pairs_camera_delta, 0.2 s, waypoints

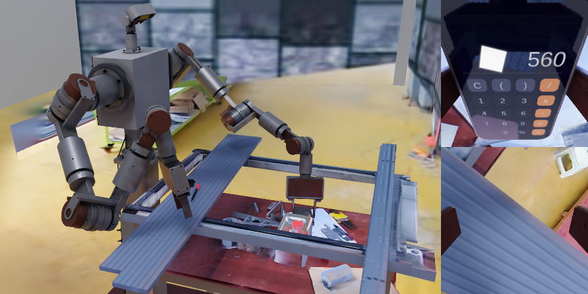R -112 188 1466, 24 93 27, 33 18 -93, 84. L 347 281 2018, -1 98 18, 100 3 -6, 78. Camera 985, 0 -94 -34

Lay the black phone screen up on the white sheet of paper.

R: position x=-2 y=+1 z=+1 rotation rx=+0.0 ry=+0.0 rz=+0.1 | L: position x=+0 y=+2 z=+0 rotation rx=-0.3 ry=+0.2 rz=+0.0 grip=-41
